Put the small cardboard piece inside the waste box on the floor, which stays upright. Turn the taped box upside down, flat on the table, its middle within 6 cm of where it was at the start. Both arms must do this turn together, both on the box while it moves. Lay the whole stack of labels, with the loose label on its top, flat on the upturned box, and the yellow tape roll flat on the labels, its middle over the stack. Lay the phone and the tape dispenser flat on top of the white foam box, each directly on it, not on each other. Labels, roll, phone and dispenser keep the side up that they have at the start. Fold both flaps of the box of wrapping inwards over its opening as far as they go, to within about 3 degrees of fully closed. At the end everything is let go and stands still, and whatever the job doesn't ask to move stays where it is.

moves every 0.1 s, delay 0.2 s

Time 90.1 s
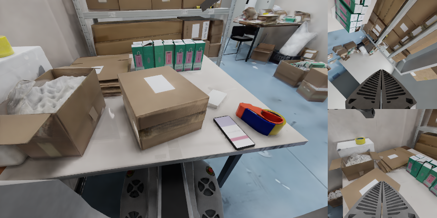C539 R529505374421555527534502594000e622505296 L484454417559505580442433547000e392475277 E500539

B505511480
B505511480
B505511480
B505511480
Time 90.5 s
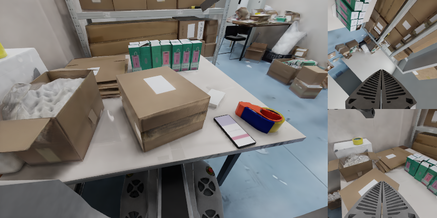C539 R527505374421555526533502594000e621504297 L481454416558505581441433546000e392475275 E500539

B505512480
B505512480
B505512480
B505512480
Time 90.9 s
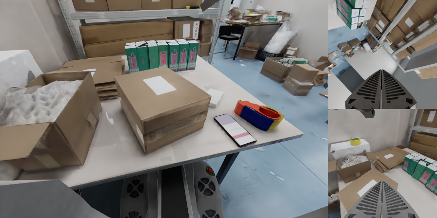C539 R530505373421555527533502594000e623504296 L484454416559505581442433547000e393475276 E500539

B505512480
B505512480
B505512480
B505511480
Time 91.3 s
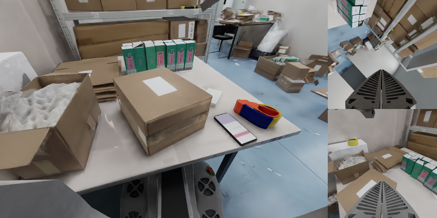C539 R525504374421555527533502594000e618503297 L479453417559505581442433547000e389474276 E500539

B505511480
B503509486
B502507492
B501505496
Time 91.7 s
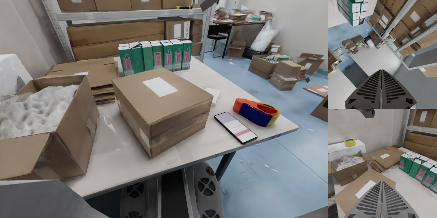C539 R525503371421555527534502594000e618503293 L480452415559505580442433547000e388473274 E500539

hold
hold
hold
R493506499500499499500e499500502
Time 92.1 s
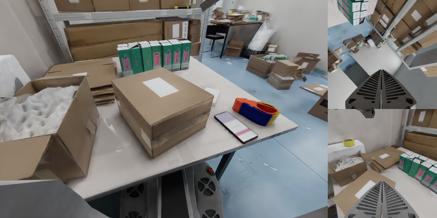C539 R526504375421555526533502595000e620504298 L480454417558505581441433546000e390474276 E500539

R475521496502494496500e496502506
R448542488503487494500e493505511
R424560474504481494500e490508515
R408570454504476495500e487511517
R399575430502473499500e485512519
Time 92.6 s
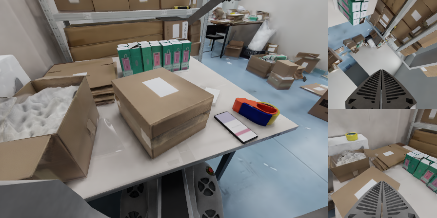C539 R513516372422559519522498597000e618505301 L480454417558505581441433546000e390474276 E500539

R398573406499473503500e484513519
R407562386495474507500e484513518
R423548375490477509500e484513516
R441533378487482510500e486512514
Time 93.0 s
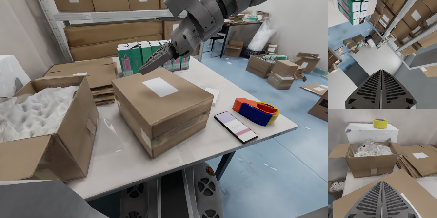C539 R475545342419559493488496599000e613510307 L480454417558505581441433546000e390474276 E500539

R458519392487487509500e488510511
R474507416489491507500e491507508
R486502448492494504500e494504505
R495500478496498502500e497502502
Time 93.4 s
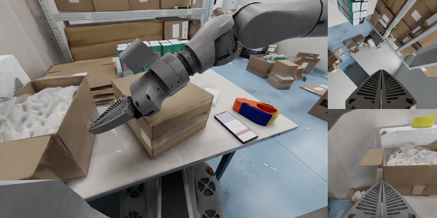C539 R454558298418545466466509594000e608514312 L480454417558505581441433546000e390474276 E500539

R498500494
hold
hold
hold
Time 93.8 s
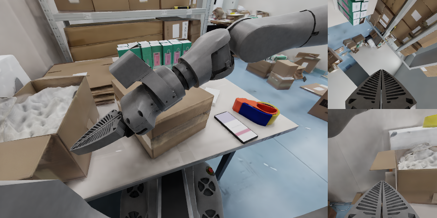C539 R452558289418541461463513592000e606515313 L480454417558505581441433546000e390474276 E500539

R496501497
R493502496
R490503494
R488504494
R486504494
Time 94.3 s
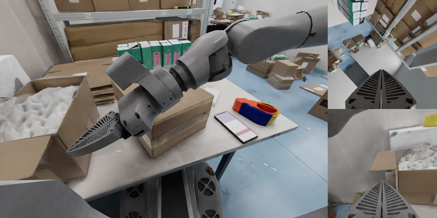C539 R451559289418541461463513592000e605515314 L480454417558505581441433546000e390474276 E500539

R486504494
R486502494
R486501494
R485501494
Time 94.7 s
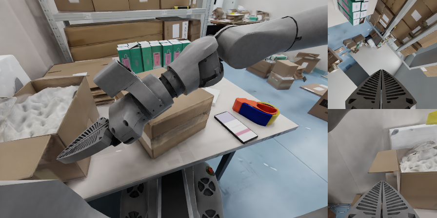C539 R446561286418541461464514592000e601516317 L480454417558505581441433546000e390474276 E500539

R485501494
R488500495
R490489496502500501500
R490477497503500501500
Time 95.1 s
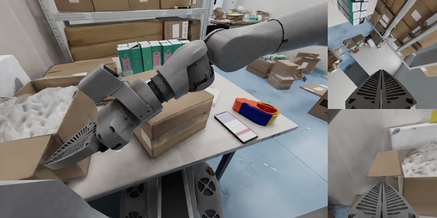C539 R441562284418541461463514592000e595516320 L480454417558505581441433546000e390474276 E500539

R494467499505500501500
R498463502506500501500
R498464514508501502500
R496468524510502502500
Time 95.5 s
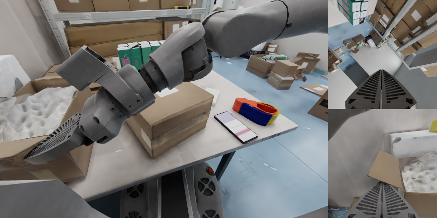C539 R437552283417541463464510593000e593511321 L480454417558505581441433546000e390474276 E500539

R491473532510503502500
R488476534510502502500
R490487526507501501500
R493495519504500500500
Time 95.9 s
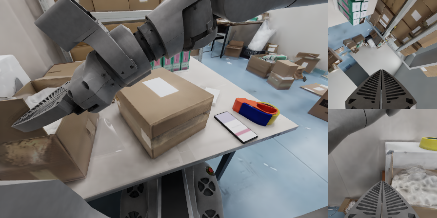C539 R435540292414542470466498594000e592503320 L480454417558505581441433546000e390474276 E500539

R495500515503500500500
R495501515
R496502514
R496506512
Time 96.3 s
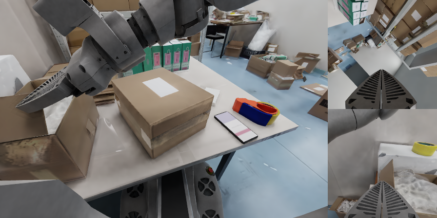C539 R432538299414543473467492594000e590501321 L480454417558505581441433546000e390474276 E500539

R496510511
R497511510
R497511510
R497511510
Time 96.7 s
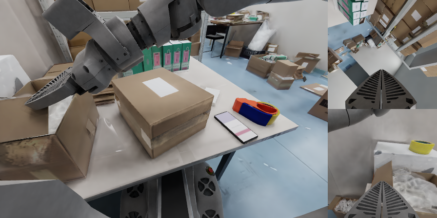C539 R430540304414543474467492594000e588502322 L480454417558505581441433546000e390474276 E500539

R498507506
R499508504
R499512505
R498515506
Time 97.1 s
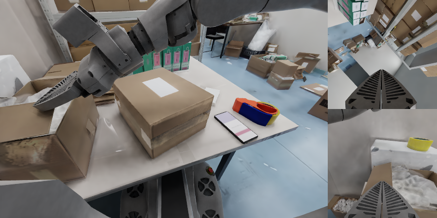C539 R429544308414543474467492594000e587505323 L480454417558505581441433546000e390474276 E500539

R498509503
R499509502
R499512504
R499510503
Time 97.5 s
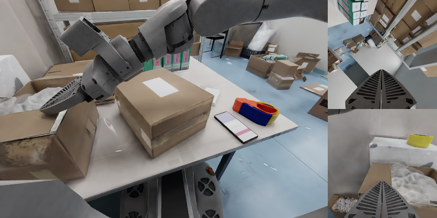C539 R428548309414543474467492594000e587508323 L480454417558505581441433546000e390474276 E500539

R501505502
R503504502
R513493505
R522481507
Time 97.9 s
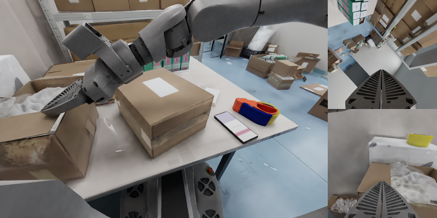C539 R428550310413542473467492594000e586509324 L480454417558505581441433546000e390474276 E500539

R531465510
R536456512
R538453514
R538453514
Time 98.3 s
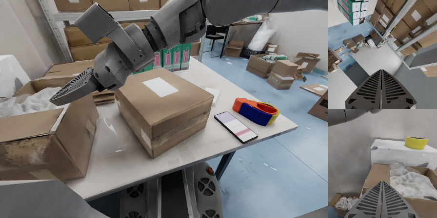C539 R435543312414543473466493594000e592506321 L480454417558505581441433546000e390474276 E500539

R524471510
R509488507
R501497501
R501498500
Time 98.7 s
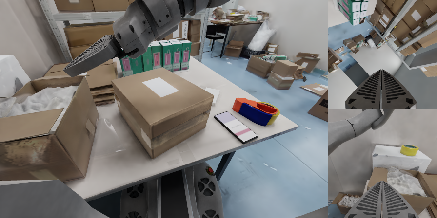C539 R448528316414543473467492594000e602499314 L480454417558505581441433546000e390474276 E500539

hold
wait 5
R496505509501502499500e496501503
R488519533503506496500e484504512
R477538562505510491500e467510523
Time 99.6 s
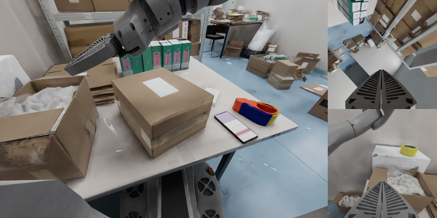C539 R448527317414543474467492594000e601499315 L480454417558505581441433546000e390474276 E500539

R469552581505514488500e451516530
R465560587505517487500e441523529
R467562581504517487500e438527525
R472558568503515489500e440528518
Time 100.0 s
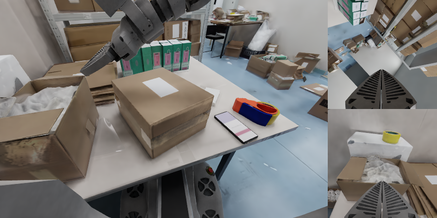C539 R439541344417555492482487598000e588503322 L480454417558505581441433546000e390474276 E500539

R478549549502512491500e450525510
R486533527501508494500e467517505
R492517509500503497500e484509502
R497506501
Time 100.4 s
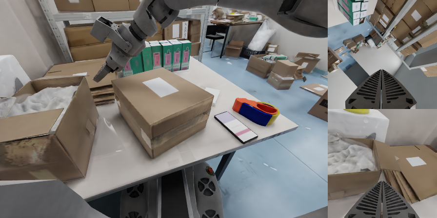C539 R430558368425565511499483599000e569511328 L480454417558505581441433546000e390474276 E500539

R499502500
R500502500
R500502500
R500502500
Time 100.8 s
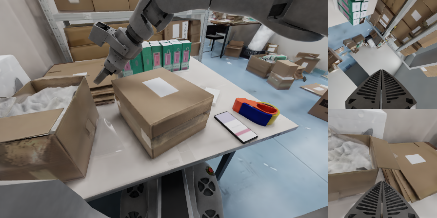C539 R428562371427567513501483599000e564513328 L480454417558505581441433546000e390474276 E500539

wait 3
R496502500
R493504501
R490506503
R488508504
R487510503
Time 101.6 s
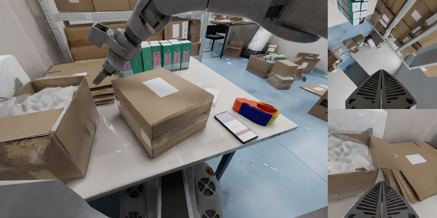C539 R427563371427567513501483598000e563514328 L480454417558505581441433546000e390474276 E500539

R489508502
R489507502
R488507504
R486508504
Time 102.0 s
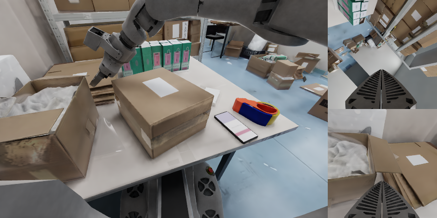C539 R422566372427567513501483598000e558515328 L480454417558505581441433546000e390474276 E500539

R486508504500501500500
R490506502
R491495505499500501500
R491485509498499502500
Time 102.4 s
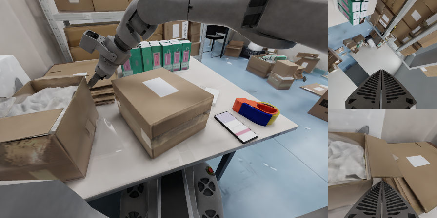C539 R418568374427567513502483598000e553516328 L480454417558505581441433546000e390474276 E500539

R493471513498499503500
R495462514498499503500
R497457510496499505500
R498457505495498506500
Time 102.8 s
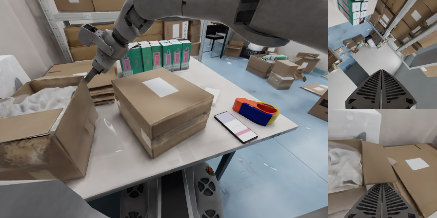C539 R415562377425566510501487599000e548514327 L480454417558505581441433546000e390474276 E500539

R501461492493497508500
R503463482491497509500
R503468475491497509500
R501474472491497508500
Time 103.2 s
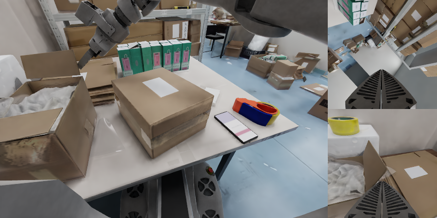C539 R414546376420559501499495600000e547510326 L480454417558505581441433546000e390474276 E500539

R501488477495499505500
R503499484
R504504486
R504502486499500500500
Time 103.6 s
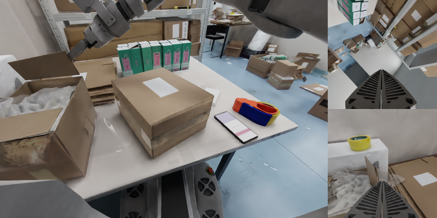C539 R414538366415552494495504600000e553511328 L480454417558505581441433546000e390474276 E500539

R504502486
R503505488
R503509489
R503510489
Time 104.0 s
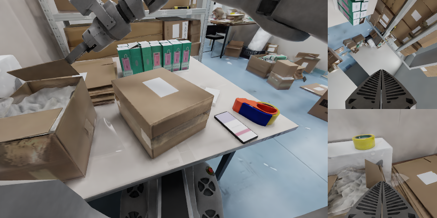C539 R415539361415552494495505600000e557513328 L480454417558505581441433546000e390474276 E500539

R504510489
R503508491
R502510494
R501512495
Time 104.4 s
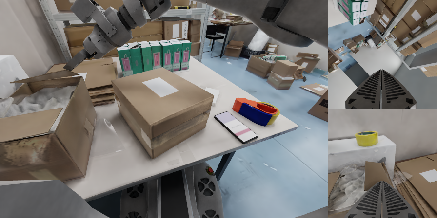C539 R417543356415552494495505600000e561516328 L480454417558505581441433546000e390474276 E500539

R501513495
R501513495
R502514496
R503507498
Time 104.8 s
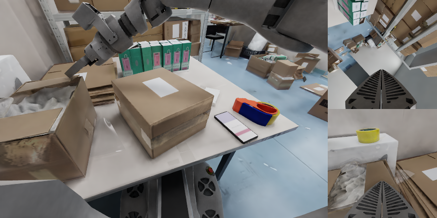C539 R417547354415552494495505600000e563518328 L480454417558505581441433546000e390474276 E500539

R505503499
R515491500
R524479500
R532464503
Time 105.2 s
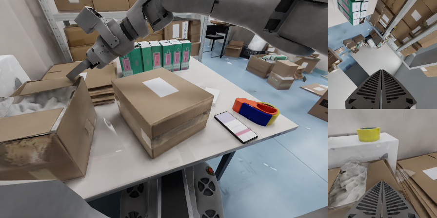C539 R418548353414551494495504600000e565520328 L480454417558505581441433546000e390474276 E500539

R537457504
R539454505
R539454504
R524472503
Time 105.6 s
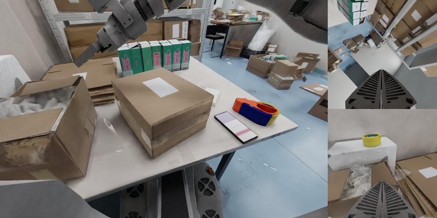C539 R431535354415552493495506600000e573513327 L480454417558505581441433546000e390474276 E500539

R509489502
R502499499
R501499499
hold
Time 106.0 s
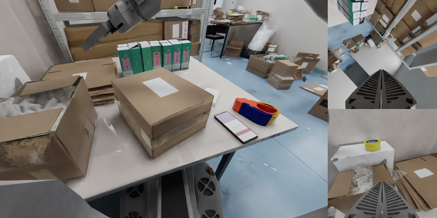C539 R438526355415552494496505600000e578507326 L480454417558505581441433546000e390474276 E500539

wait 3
R501502503e502501500
R505506510e505499499
R510511522500501501500e510497497
R517514534501503501500e514495495
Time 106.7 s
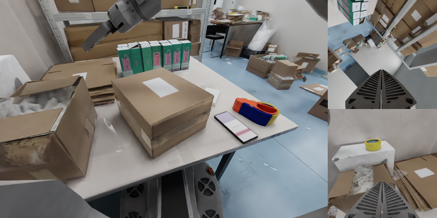C539 R439527355415552493495506600000e579507326 L480454417558505581441433546000e390474276 E500539

R527516543502504501500e518493493
R537517549503504501500e521490491
R549517553504504500500e523489489
R560516553506503500500e524488487
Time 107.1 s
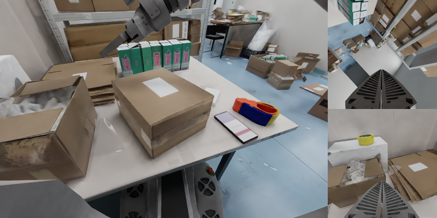C539 R447536367415552495498507600000e585505324 L480454417558505581441433546000e390474276 E500539

R570516551507503499500e526488485
R577513546508503498500e527488483
R581511538508503497500e526489482
R580510529508502497500e524491482
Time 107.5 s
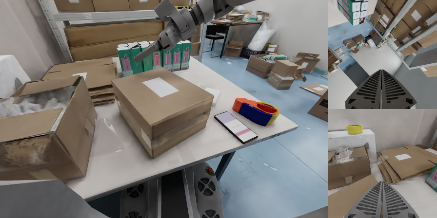C539 R472546387416554501502501600000e595502319 L480454417558505581441433546000e390474276 E500539

R575508520507501496500e521492483
R564506513506500496500e516493485
R549504507504500497500e512495489
R530502504503500498500e507497493
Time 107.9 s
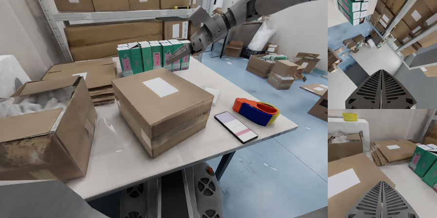C539 R503553397419558507504493600000e604499312 L480454417558505581441433546000e390474276 E500539

R512500502e503499497
R503499501
hold
hold
